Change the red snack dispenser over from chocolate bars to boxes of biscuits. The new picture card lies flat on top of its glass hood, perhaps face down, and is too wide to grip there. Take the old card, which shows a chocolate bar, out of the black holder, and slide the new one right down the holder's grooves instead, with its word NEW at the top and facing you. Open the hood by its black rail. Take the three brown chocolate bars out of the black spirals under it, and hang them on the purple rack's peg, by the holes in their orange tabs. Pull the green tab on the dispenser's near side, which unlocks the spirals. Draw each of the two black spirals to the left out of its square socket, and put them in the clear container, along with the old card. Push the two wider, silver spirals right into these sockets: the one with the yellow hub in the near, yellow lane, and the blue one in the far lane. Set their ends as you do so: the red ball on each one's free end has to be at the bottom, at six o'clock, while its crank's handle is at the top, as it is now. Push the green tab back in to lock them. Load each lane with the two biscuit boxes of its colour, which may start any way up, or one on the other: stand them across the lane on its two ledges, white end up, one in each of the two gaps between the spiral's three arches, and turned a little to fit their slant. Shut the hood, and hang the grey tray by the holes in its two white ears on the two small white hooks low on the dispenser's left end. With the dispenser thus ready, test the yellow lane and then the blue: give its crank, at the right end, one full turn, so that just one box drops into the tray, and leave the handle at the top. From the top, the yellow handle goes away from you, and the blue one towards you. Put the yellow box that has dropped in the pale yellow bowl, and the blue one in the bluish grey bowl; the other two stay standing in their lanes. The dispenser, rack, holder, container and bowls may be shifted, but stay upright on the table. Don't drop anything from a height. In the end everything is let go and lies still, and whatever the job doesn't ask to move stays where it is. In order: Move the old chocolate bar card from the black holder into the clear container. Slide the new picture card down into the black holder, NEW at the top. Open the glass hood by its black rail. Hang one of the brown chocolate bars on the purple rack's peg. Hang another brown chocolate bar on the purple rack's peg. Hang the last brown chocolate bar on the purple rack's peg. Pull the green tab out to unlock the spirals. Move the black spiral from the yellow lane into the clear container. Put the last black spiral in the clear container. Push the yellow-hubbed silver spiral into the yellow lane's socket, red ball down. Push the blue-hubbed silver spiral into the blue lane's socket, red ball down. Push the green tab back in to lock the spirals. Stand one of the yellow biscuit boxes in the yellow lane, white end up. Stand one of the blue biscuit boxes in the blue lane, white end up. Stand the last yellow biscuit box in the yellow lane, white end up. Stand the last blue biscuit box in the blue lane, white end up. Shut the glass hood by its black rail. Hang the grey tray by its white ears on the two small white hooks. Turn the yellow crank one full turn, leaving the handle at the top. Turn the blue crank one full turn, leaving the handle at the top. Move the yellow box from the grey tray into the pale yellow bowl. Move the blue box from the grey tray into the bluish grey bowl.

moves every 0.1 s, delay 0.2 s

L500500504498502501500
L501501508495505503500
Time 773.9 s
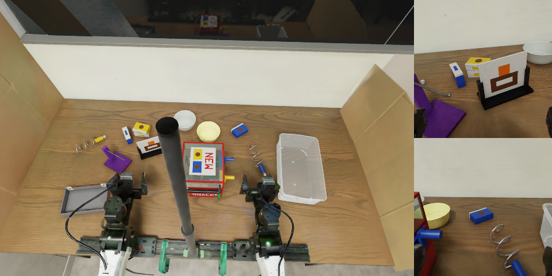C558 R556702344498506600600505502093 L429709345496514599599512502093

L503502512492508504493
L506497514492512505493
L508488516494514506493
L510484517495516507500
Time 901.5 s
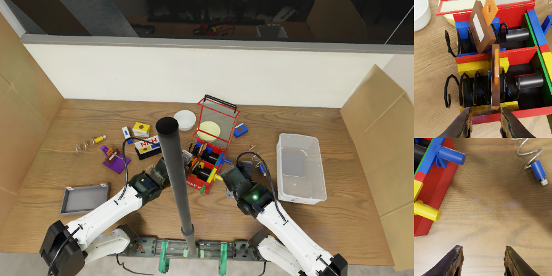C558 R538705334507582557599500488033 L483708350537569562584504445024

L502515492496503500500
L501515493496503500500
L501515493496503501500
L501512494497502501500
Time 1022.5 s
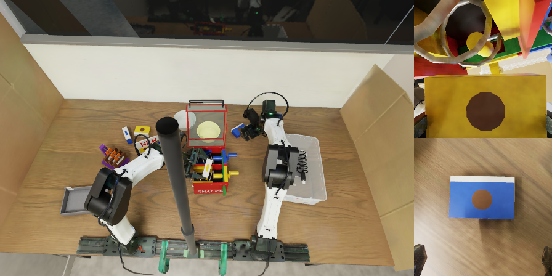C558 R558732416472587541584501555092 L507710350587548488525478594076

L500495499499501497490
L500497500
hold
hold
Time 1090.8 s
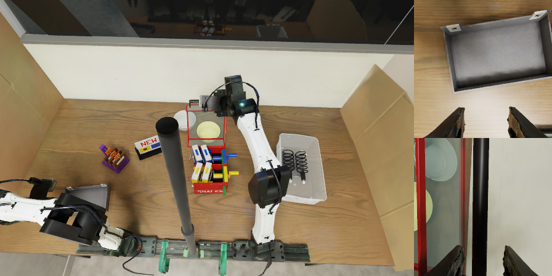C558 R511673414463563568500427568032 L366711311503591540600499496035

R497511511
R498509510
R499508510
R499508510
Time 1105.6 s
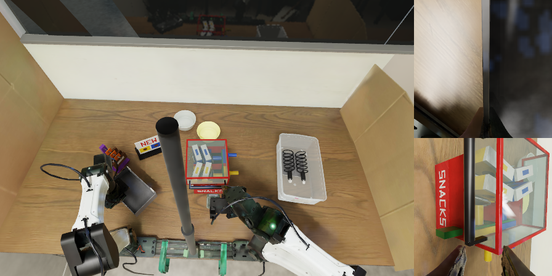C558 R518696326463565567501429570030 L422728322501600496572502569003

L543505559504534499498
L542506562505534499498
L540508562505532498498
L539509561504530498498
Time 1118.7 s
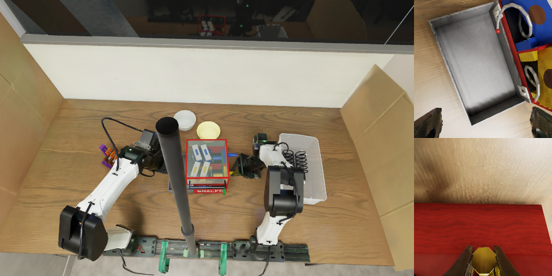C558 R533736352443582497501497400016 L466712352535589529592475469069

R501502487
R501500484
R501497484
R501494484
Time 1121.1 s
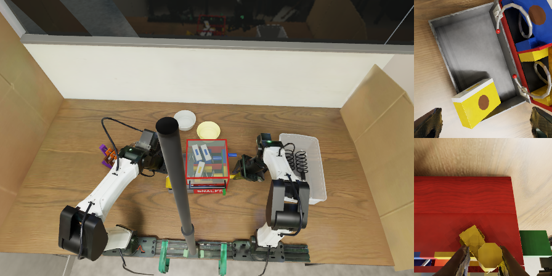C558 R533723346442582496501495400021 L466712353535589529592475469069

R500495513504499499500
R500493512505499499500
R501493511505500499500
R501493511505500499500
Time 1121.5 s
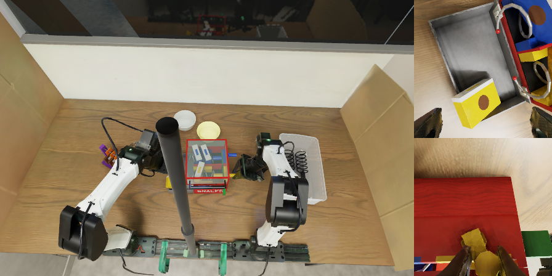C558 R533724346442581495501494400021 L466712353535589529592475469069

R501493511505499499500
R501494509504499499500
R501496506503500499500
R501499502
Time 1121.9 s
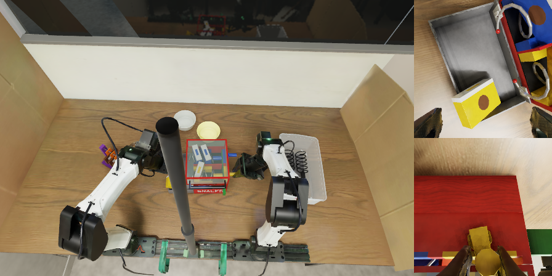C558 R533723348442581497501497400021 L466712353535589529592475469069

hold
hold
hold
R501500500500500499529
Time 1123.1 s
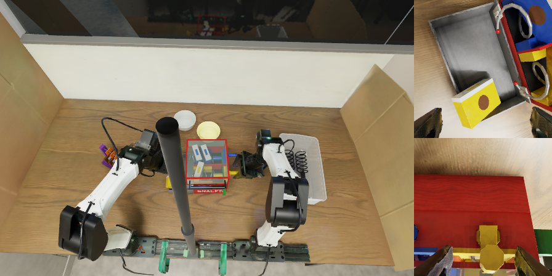C558 R533722349443582498501499400049 L466712353535589529592475469069

R522470504
R519475511503499499500
R513482516504498498500
R506491526502498495500
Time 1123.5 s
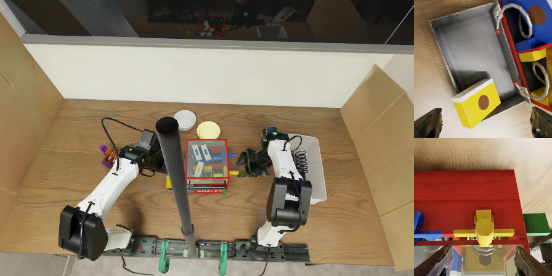C558 R538714350443582498499497400049 L466712353535589529592475469069

R503498533499499493500
R503503524498499494500
R500503521497500494505
R501502520497501493505
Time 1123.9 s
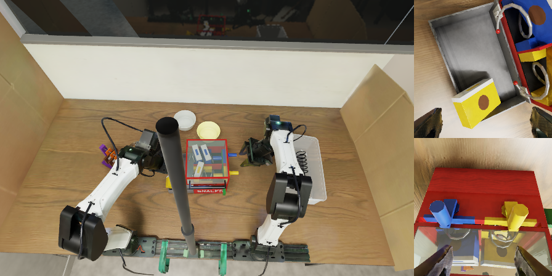C558 R539710360448585501502502400049 L466712353535589529592475469069

R500502522498501494500
R500506517497501494500
R500508514496502495500
R499509512496501496500
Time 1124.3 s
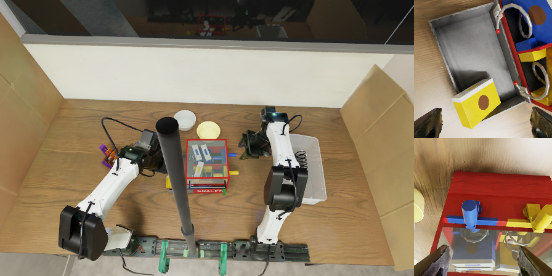C558 R539709368454589502502503400054 L466712353535589529592475469069

R500508508496501497500
R499510504496501498500
R498512500497501498500
R497514500497501499500
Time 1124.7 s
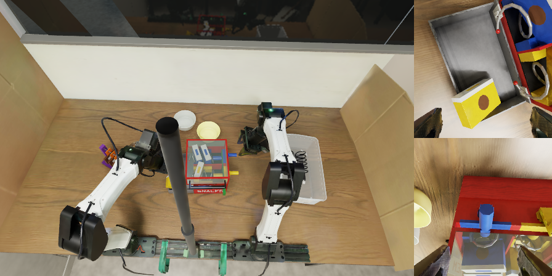C558 R539710371456590501502502400054 L466712353535589529592475469069

R497516498496501499500
R498517495495501499500
R499516494495501499500
R500514495495501500500
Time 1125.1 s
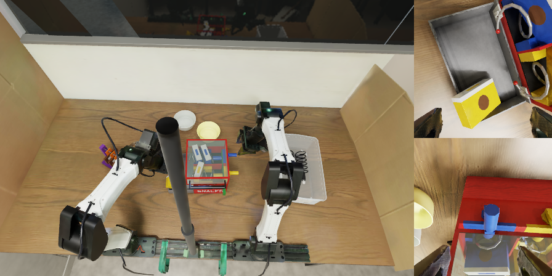C558 R538711372457590502501503400054 L466712353535589529592475469069

R500512495495501500500
R500511495496500500500
R500511495496500500500
R500511495496500500500
R500509496496500500500
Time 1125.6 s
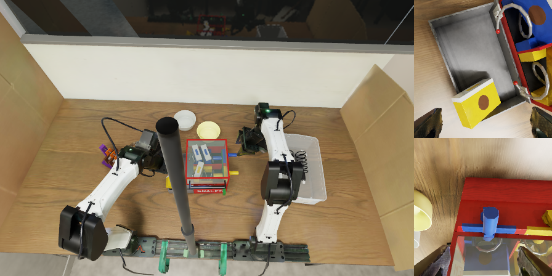C558 R537712371457590501501502400054 L466712353535589529592475469069

R500507498
R500505499
R501503499
hold
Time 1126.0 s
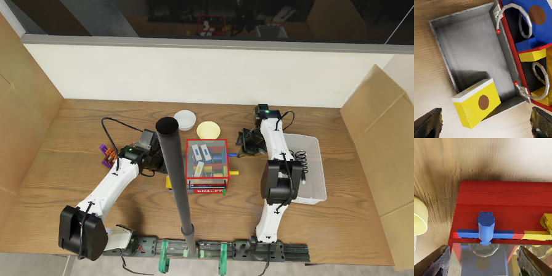C558 R537714371457590499501499400054 L466712353535589529592475469069

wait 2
R498505499
R496509499
R494511499
R492511499
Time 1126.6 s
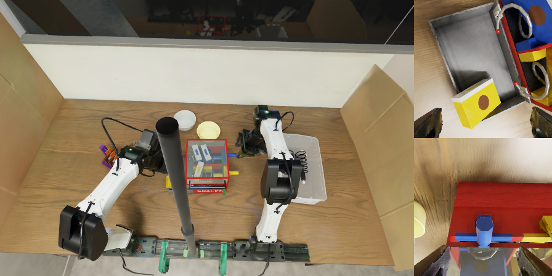C558 R537716370457590498501498400054 L466712353535589529592475469069

R492511499
R492511499
R493510500
R493509500
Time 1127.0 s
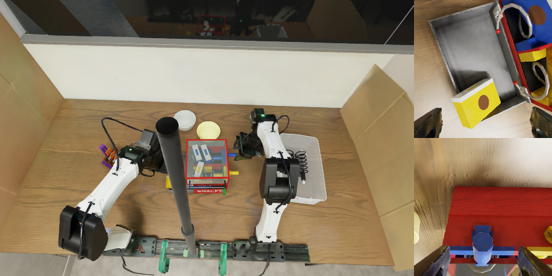C558 R535721370457590497502498400054 L466712353535589529592475469069

R495505499
R497501499
R499498501
R499497502
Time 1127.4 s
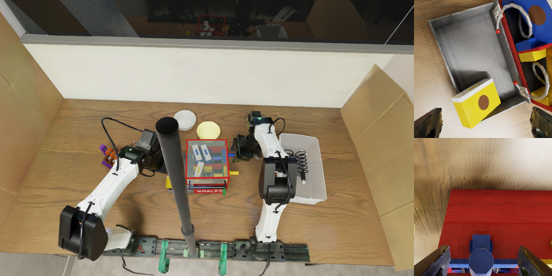C558 R533724369457590497501497400054 L466712353535589529592475469069

R499497502501500500460
R499497502501500500460
R499497502501500500467
R499497501501500500484
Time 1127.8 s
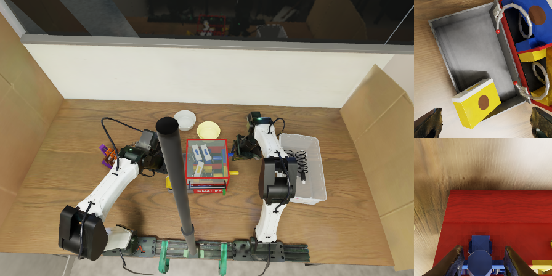C558 R533724369457590497501497400016 L466712353535589529592475469069

R500497501501500500485
R500497501501500500485
R500498496
R500499492
R500502487
R501505483
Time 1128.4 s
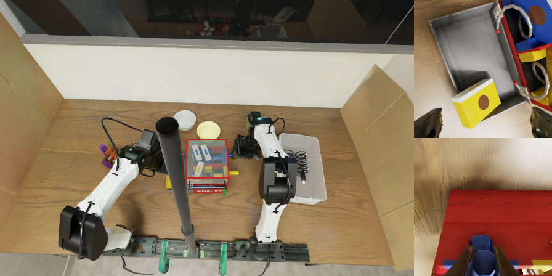C558 R533724369457590498501498400016 L466712353535589529592475469069

R501508482
R501511484
R500513488
R500514491
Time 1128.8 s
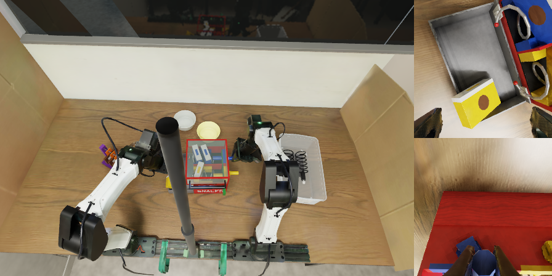C558 R533726365457590498501499400016 L466712353535589529592475469069

R500514496
R500513499
R499513502
R499514504
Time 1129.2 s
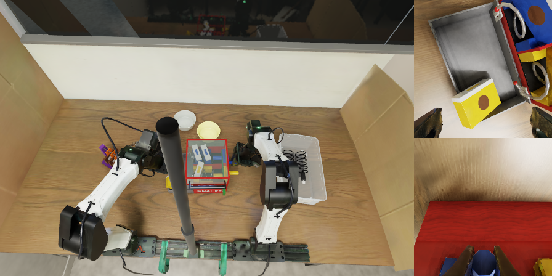C558 R533731363457590497501498400016 L466712353535589529592475469069

R499515508
R499516511
R499514515
R498509517
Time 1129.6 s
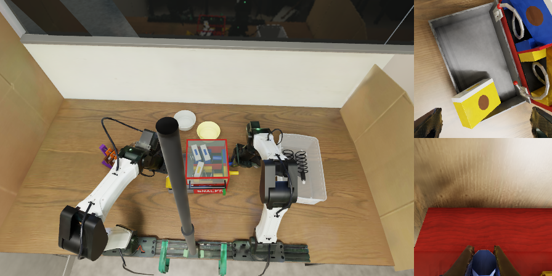C558 R533734364457590497501497400016 L466712353535589529592475469069

R498505519
R498502521
R498497521
R498493520
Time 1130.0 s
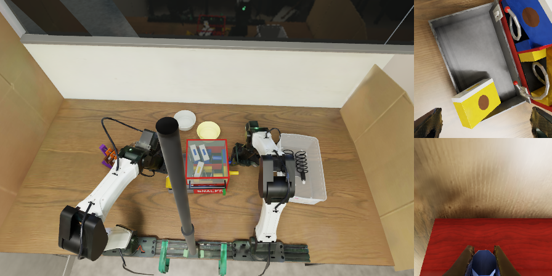C558 R533737369457590497501497400016 L466712353535589529592475469069

R498488519
R498485520
R499481518503500500490
R499478516504500500490
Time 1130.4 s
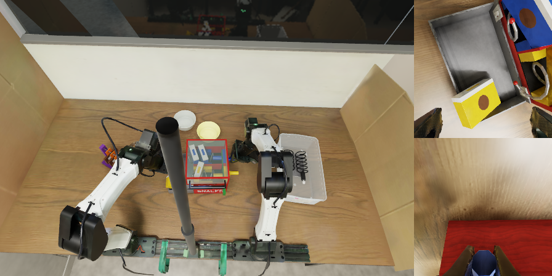C558 R533737372457590495501495400016 L466712353535589529592475469069

R499476512503500501490
R499477507
R500480501
R500482499
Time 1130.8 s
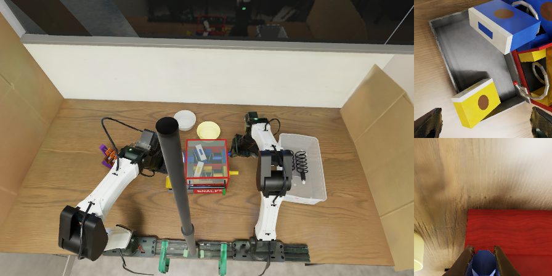C558 R533731377457590498501498400016 L466712353535589529592475469069

R499482497
R500482496
R500481494
R500480492
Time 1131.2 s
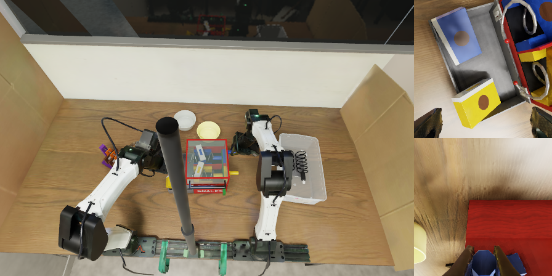C558 R533729376457590497500497400016 L466712353535589529592475469069

R500479489502500501514
R500481488502500501505
R500485486
R501490485
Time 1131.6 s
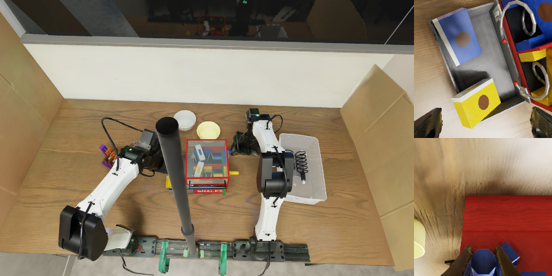C558 R533725375457590498500498400024 L466712353535589529592475469069

R501495483
R501498483
R501499485
R500500488
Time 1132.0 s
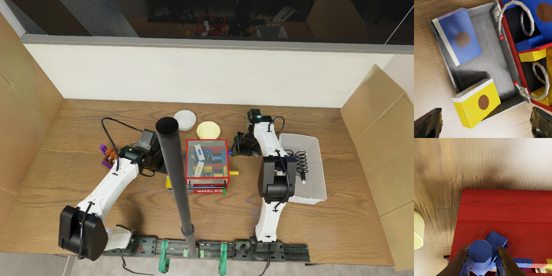C558 R533723372457590501500501400021 L466712353535589529592475469069

R500500491
R500499492
R500499493
R500498493
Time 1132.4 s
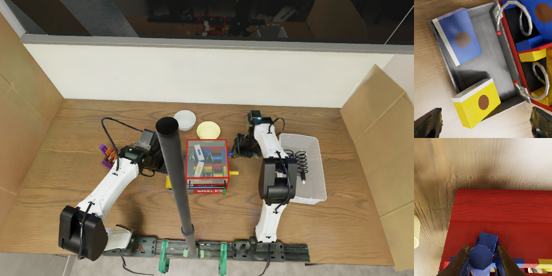C558 R533724371457590499500499400021 L466712353535589529592475469069

R500497495
R500497497
R500497498
R500497499
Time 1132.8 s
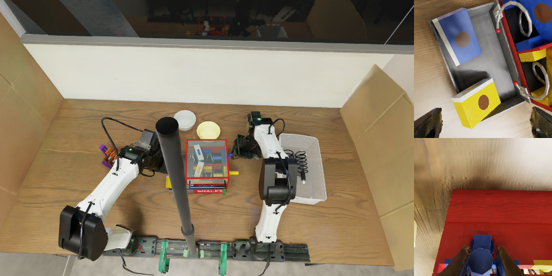C558 R533724370457590499500499400021 L466712353535589529592475469069

R500497499
hold
hold
hold
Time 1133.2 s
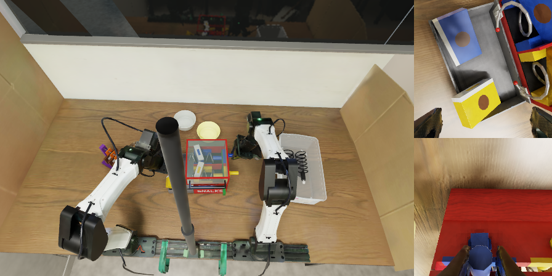C558 R533723369457590499500499400021 L466712353535589529592475469069

hold
hold
R500501501500500500529
R499501501500500500529
R500501501500500500514
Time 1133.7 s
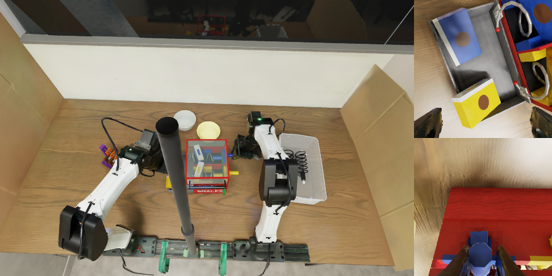C558 R533723369457590498500499400036 L466712353535589529592475469069

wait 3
L499502499502504500500
L498504498503509501500
R504495501 L496508495505518502500
R507489501 L494513492506526503500
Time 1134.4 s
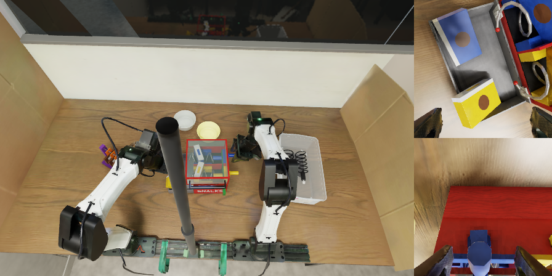C558 R533723369456590498500499400049 L465712353535589530591475467069

R510479503 L492519488508536504507
R514470509504499499500 L492522485511544504507
R515470510505499499500 L493524484512550504506
R513474510505499500500 L494525482513554504500
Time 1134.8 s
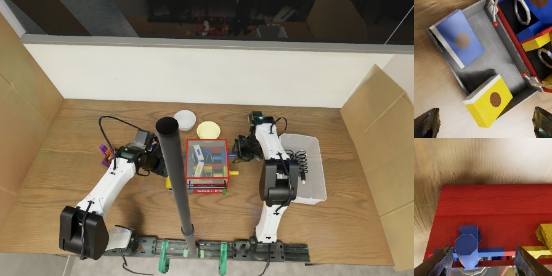C558 R535718367456590495500494400049 L461714352540588526580481442076

R509484508504499500500 L495525481513555504500
R506491508504499499500 L495524481514554503500
R503496506503499499500 L496520484513549502500
R503496505 L497518485511543501500
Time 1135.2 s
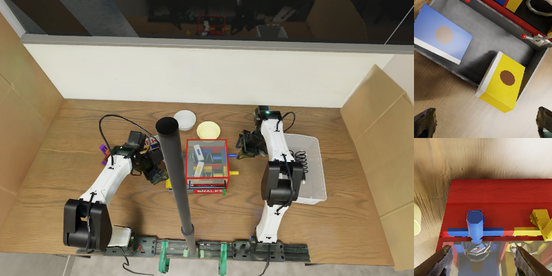C558 R537713368456590497500496400049 L457721350547587514543492410078

R503496505 L500516488509533500500
R503496505 L503514492508525499500
R503497505 L507516493505516499500
R503499503 L510520493502510498500
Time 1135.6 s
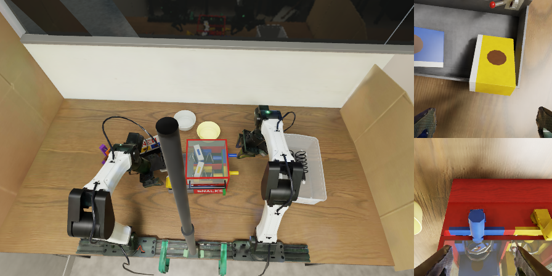C558 R537712368456590498500498400049 L456725348548587506510501400078

R502501502 L509518491498505498500
R502502500 L507513489497504498500
R501502500 L506508490497503498500
R501502500 L506507490498503498500
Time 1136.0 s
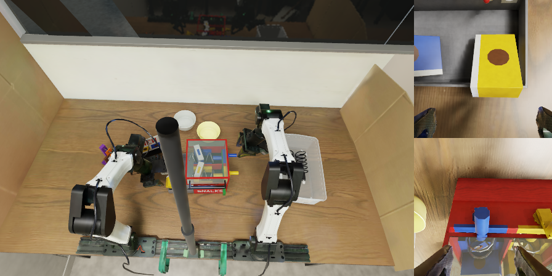C558 R538711369457590499501499400049 L457728349549587506504505400078

L505507490497502498500
L505507490497502498500
L504504493498502498500
L503503496
